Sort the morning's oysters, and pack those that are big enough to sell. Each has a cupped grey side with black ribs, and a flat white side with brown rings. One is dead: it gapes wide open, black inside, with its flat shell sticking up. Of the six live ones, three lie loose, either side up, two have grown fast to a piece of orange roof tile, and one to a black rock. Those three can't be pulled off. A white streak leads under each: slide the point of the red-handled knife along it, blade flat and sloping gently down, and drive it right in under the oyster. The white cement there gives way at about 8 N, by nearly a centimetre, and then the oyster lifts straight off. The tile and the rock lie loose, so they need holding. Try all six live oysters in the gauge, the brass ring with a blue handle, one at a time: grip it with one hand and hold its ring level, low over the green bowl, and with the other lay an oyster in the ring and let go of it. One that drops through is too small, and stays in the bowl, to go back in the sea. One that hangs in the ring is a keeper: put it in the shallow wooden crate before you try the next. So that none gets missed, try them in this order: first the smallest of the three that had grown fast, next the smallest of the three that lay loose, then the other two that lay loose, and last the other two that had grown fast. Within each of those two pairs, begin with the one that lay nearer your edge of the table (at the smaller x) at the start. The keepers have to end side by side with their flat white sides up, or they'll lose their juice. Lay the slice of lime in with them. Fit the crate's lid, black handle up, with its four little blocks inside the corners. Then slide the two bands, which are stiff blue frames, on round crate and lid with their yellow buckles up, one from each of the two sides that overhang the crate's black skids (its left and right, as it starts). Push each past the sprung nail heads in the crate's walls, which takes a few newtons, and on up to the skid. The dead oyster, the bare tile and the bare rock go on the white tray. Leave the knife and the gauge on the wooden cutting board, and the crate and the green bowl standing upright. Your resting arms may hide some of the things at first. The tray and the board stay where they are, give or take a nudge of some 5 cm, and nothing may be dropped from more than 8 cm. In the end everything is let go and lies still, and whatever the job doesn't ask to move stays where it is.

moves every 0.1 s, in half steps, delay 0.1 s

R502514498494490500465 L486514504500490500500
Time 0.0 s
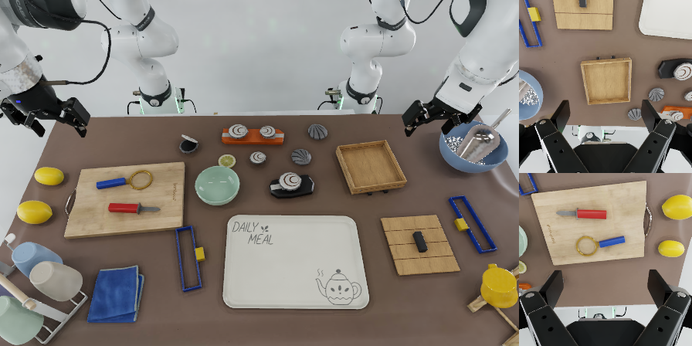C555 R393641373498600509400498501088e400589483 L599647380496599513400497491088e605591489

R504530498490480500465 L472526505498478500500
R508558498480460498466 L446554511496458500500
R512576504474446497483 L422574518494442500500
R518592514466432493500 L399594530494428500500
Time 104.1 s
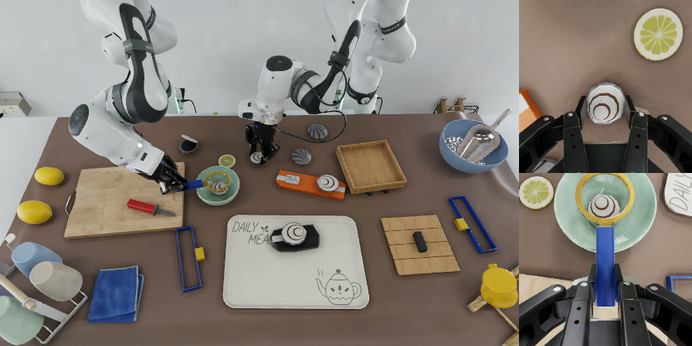C555 R447704381548587510523499403020e407590480 L501721419484598487435500576050e587593490

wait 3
L500478500
L500460500
L484436484500502500490
L469420471
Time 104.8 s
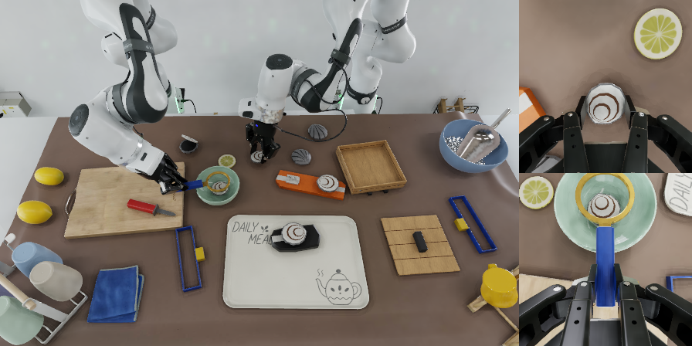C555 R447704381548587510523499403020e407590480 L502718419485598486435501576050e587592491

L443414447500506502490
L424416428502510504490
L416434422502510504490
L414454420504508504490
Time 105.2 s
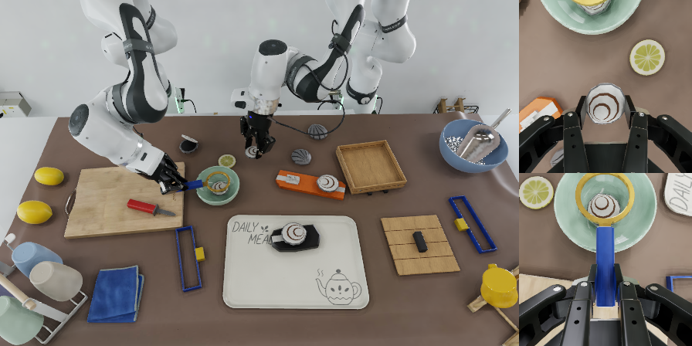C555 R447704381548587510523499403020e407590480 L495703411485598485438503579050e587593491

L414472420506506504490
L416484420506508502490
L416486416504508502490
L420488420504508502490
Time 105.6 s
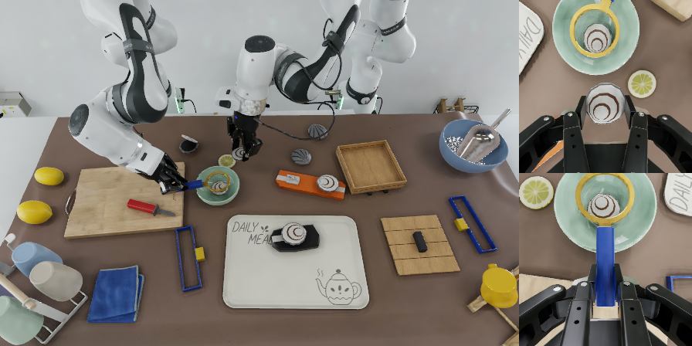C555 R447704381548587510523499403020e407590480 L487697403484598487441501581050e584595485

L420498418502508500490
L424506424500508500490
L433512439
L441530453
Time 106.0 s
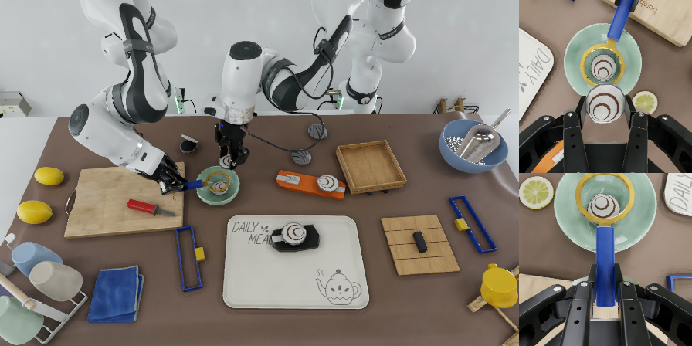C555 R447704381548587510523499403020e407590480 L477694392483598488444500583050e578601476

L453540463
L461544469
L471542475
L476538479
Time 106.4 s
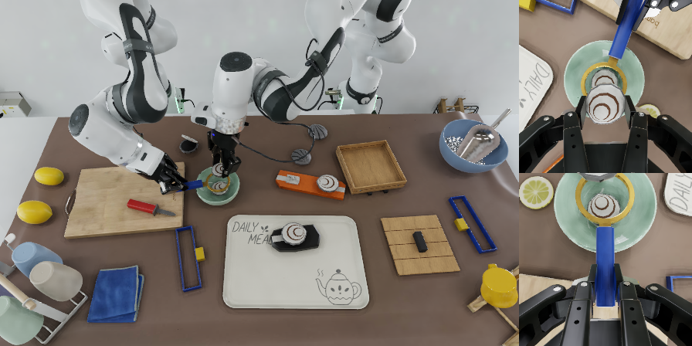C555 R447704381548587510523499403020e407590480 L473698389483598489445500584050e575606471

L480534484
L482526484
L482526486
L480528484
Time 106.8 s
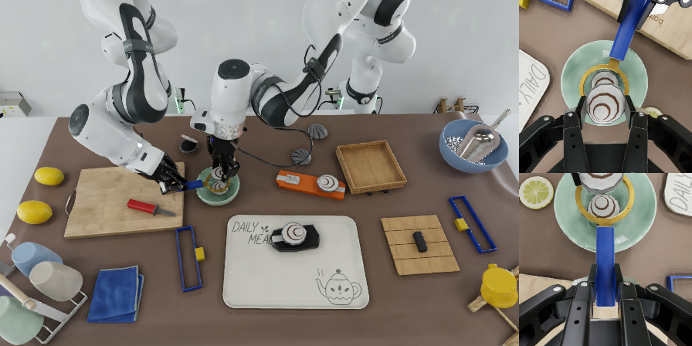C555 R447704381548587510523499403020e407590480 L473701389484598490445499584050e574607469

L480526484
L480526484
L480526486
L480522486
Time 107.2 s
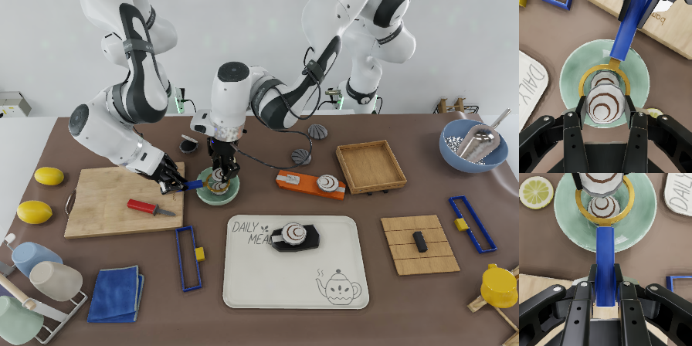C555 R447704381548587510523499403020e407590480 L473703389484598490445499584050e573608469

L482520486
L482516486
L482516486
L482516486
L482514486
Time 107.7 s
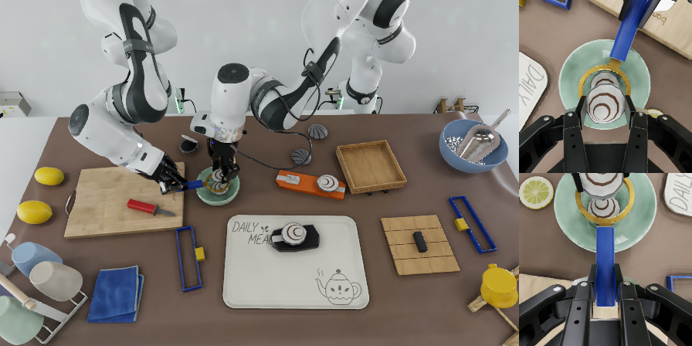C555 R447704381548587510523499403020e407590480 L473703388484598490445500584050e573608469

L484514490
L488510492
L492504494
L496498496
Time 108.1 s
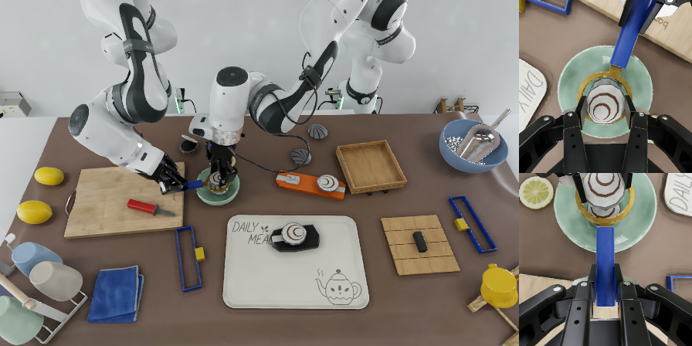C555 R447704381548587510523499403020e407590480 L471705387483598488446500584050e572609468

L498496498
L502496500
hold
L504500502
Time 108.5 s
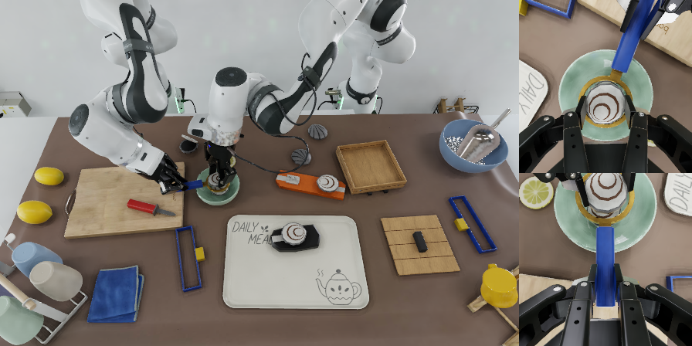C555 R447704381548587510523499403020e407590480 L471705386482598488445500583050e572610467

L504500502
L504500502
L504500502
L504500504
L504500504
L504500504
L504500504
L504500504
L504500504
L504500504
L504500504
L502500502502500500520
L502500502502500500520
L502498502500500500520
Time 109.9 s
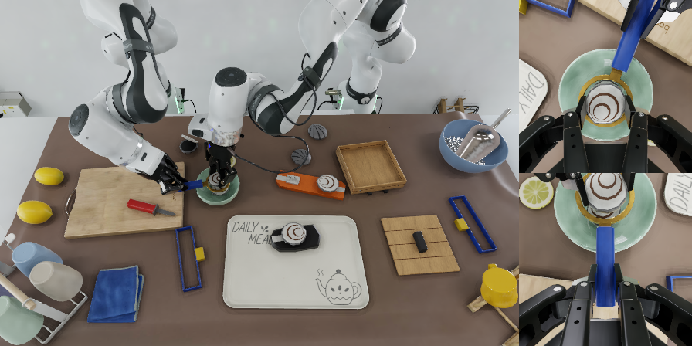C555 R447704381548587510523499403020e407590480 L471705387483598488445500583053e572610467

L500498502500500500514
hold
hold
hold
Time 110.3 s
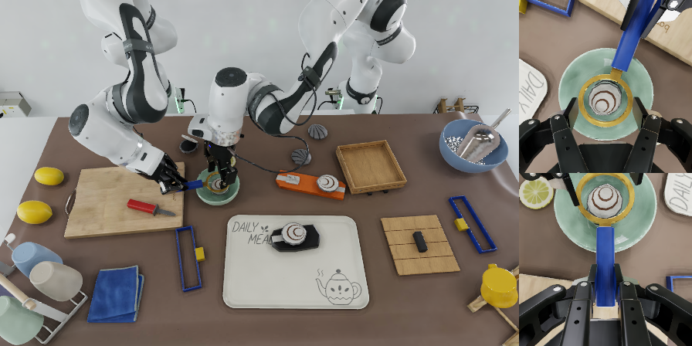C555 R447704381548587510523499403020e407590480 L471705387483598488445500583070e572609468

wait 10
L500480500
L500458500
L512448508504496496519
L524444517506492492519
L541458531512484486518
L553472543516478482500
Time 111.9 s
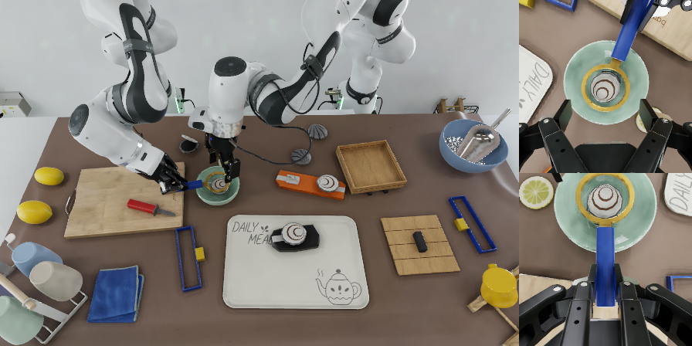C555 R447704381548587510523499403020e407590480 L474699389487599489443501582086e573607470

L539488535514484488500
L543500539514482488500
L553508545518480486500
L555512549518480484500
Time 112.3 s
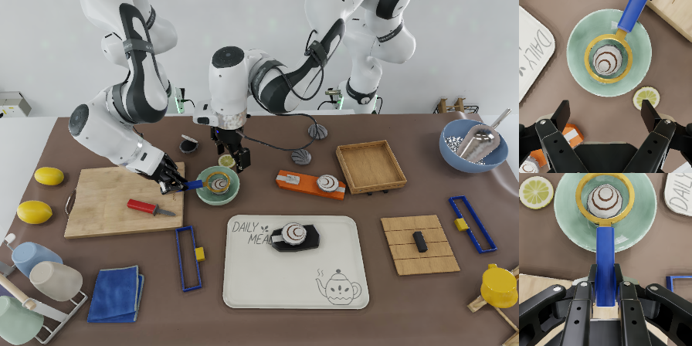C555 R447704381548587510523499403020e407590480 L482696395497600495435502576088e575604473

L563510553520480486500
L565510557520480488500
L571512562520478488500
L555510547516482492500
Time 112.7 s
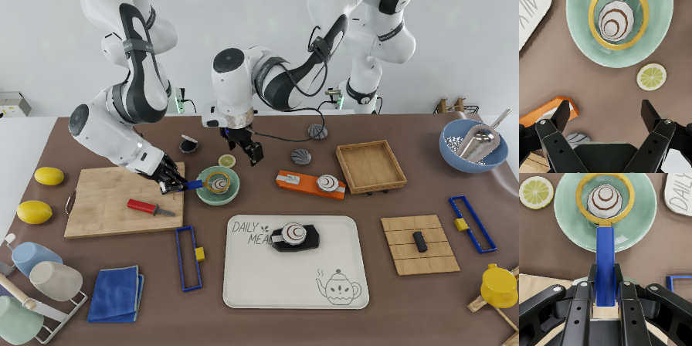C555 R447704381548587510523499403020e407590480 L492698402507600504428503569088e577602475

L557510549518482494500
L561510553520482494500
L569512560522480492500
L553510547518484496500
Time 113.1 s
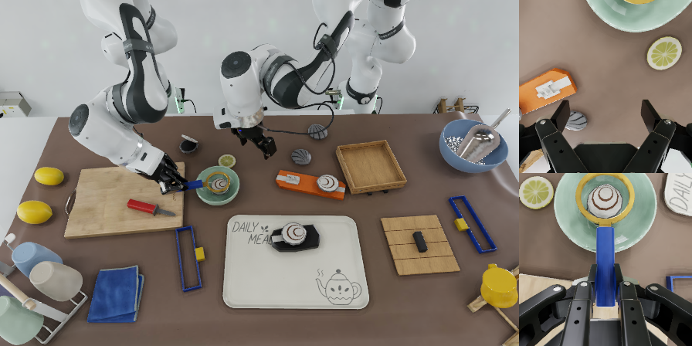C555 R447704381548587510523499403020e407590480 L503700411514598514421503562088e580599478

L553510549518482496500
L557510555520480496500
L565512561522478494500
L551508549518484496500
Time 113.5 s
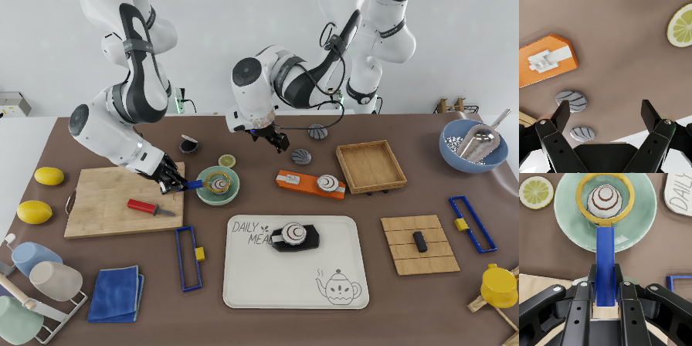C555 R447704381548587510523499403020e407590480 L513702419518595523416503554088e582597481

L553508549518484496500
L555508553520482496500
L561510561522478496500
L547506549518482500500
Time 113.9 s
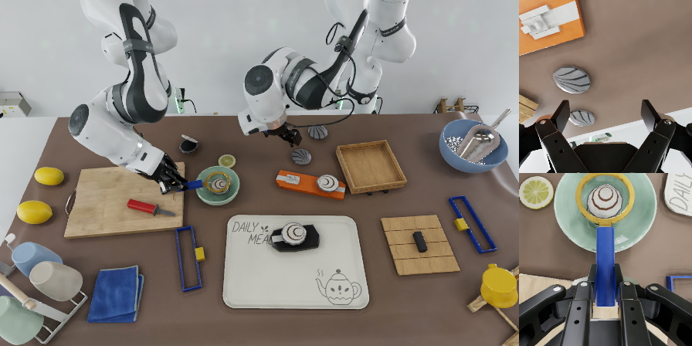C555 R447704381548587510523499403020e407590480 L523704426522592533412503548088e585595483

L549506549520480500500
L553506553520480500500
L559508559524478499500
L545506547518482500500
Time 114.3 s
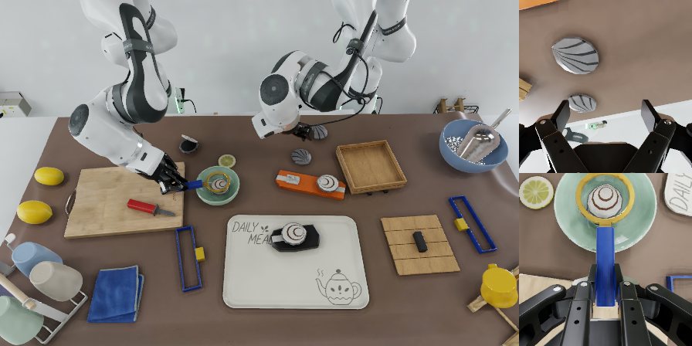C555 R447704381548587510523499403020e407590480 L531705432522588542409503541088e588594485

L545506549520480500500
L547506553520480502500
L555508559524478501500
L539506545518482504500
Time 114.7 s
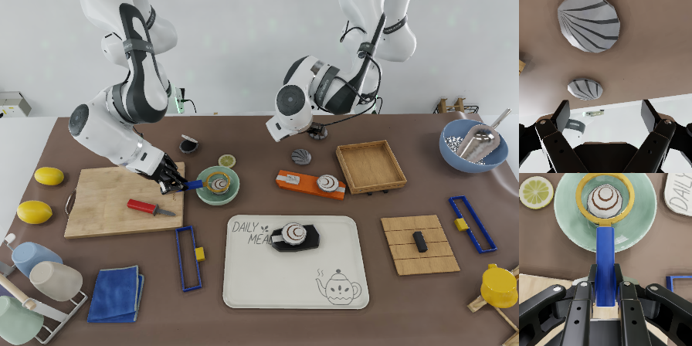C555 R447704381548587510523499403020e407590480 L542707441521582554405503532088e591593487

L537504543516482504500
L531502539516484506500
L529500539516484506500
L521500532514486506500
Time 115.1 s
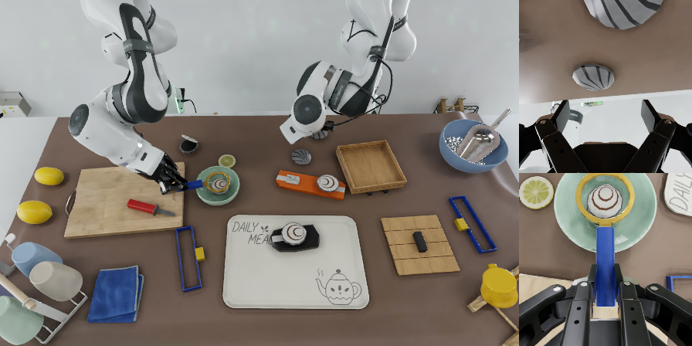C555 R447704381548587510523499403020e407590480 L549708447519577560404504526088e593592489

L515500526512488508500
L510498522510490508500
L506498518508490508500
L502496514508492510500
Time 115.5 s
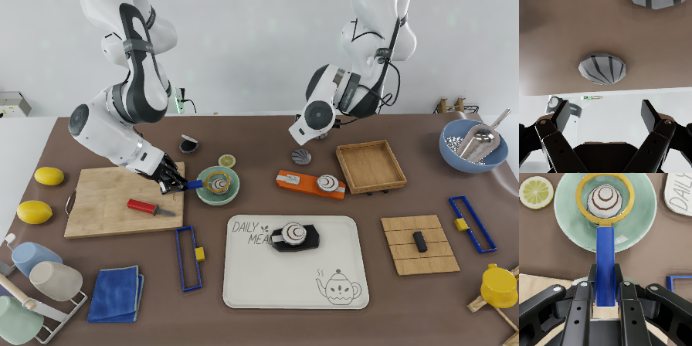C555 R447704381548587510523499403020e407590480 L554709451517573566402504521088e594591490

L498496510506492510500
L496496508506494510500
L496496508506494510500
L498496510508494510500
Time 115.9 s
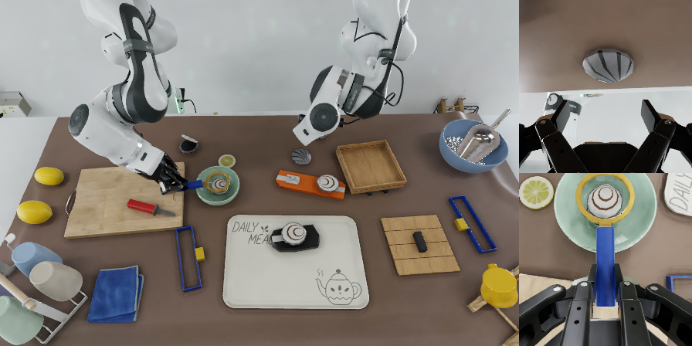C555 R447704381548587510523499403020e407590480 L556710453516572567402505519088e595591491

L496496508506494510500
L492494504504494512500
L488494500504496512500
L484492498502496512500
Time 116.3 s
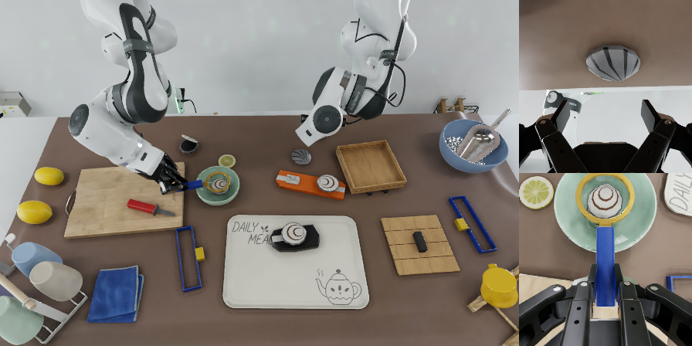C555 R447704381548587510523499403020e407590480 L558710454516571569402505517088e595591491

L484494498502498512500
L484494498502498512500
L488496496502498510500
L492496496500498508500
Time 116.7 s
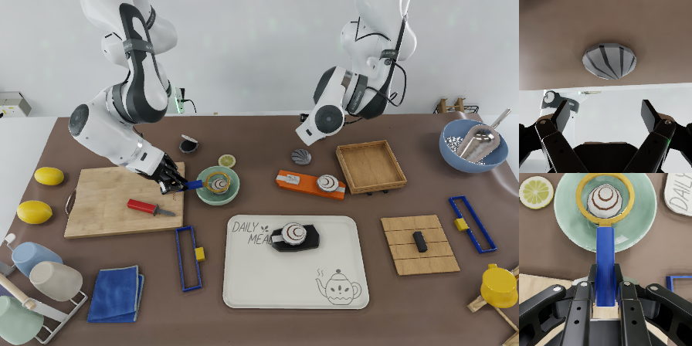C555 R447704381548587510523499403020e407590480 L557709455513570570401502516088e595591491

L496498496
L496500498
hold
hold
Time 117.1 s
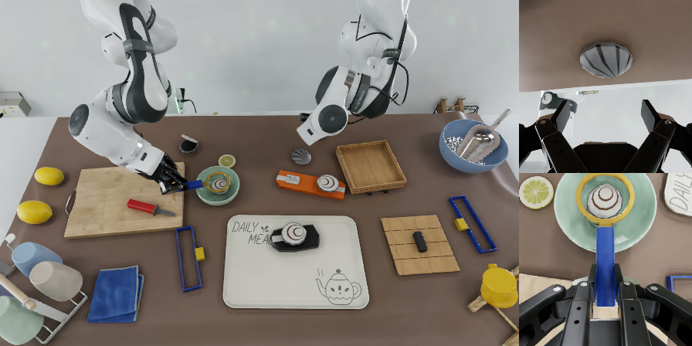C555 R447704381548587510523499403020e407590480 L556709454510571570401499516088e596591491

L498504500
L498504500
L498504500
L498504500
L498504500
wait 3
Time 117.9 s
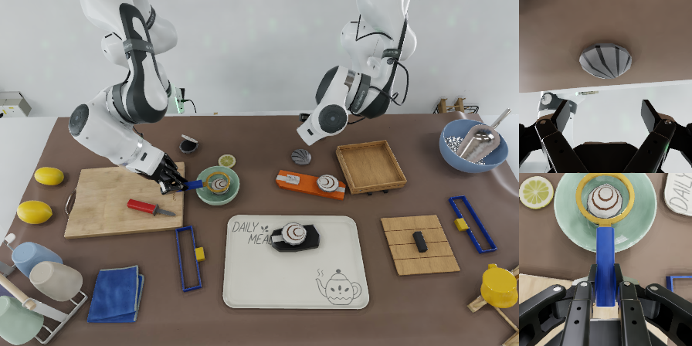C555 R447704381548587510523499403020e407590480 L556709454510571570401499516088e596591491

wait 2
L498520500
L498536502
L498542502502502498500
L498544502
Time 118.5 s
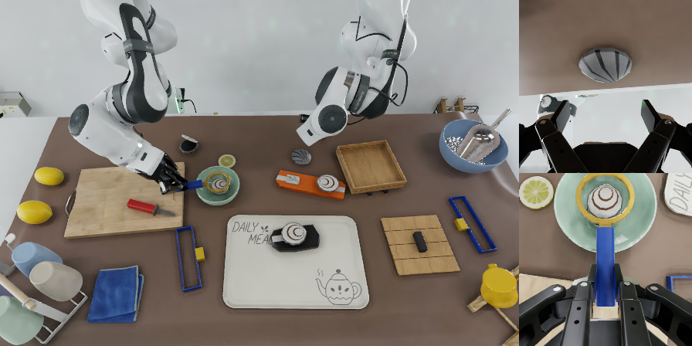C555 R447704381548587510523499403020e407590480 L556712454510572569401499515088e595591491

L498542500
L498538496
L498532496
L500528496
